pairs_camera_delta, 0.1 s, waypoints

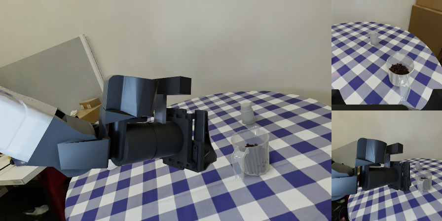R 73 91 397, 73 1 68, 68 4 -73, 48. Camera 339, -30 -90 -31

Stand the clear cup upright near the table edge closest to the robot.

position x=+19 y=-3 z=-12 rotation rx=-1.3 ry=-2.1 rz=-2.0 grip=+1
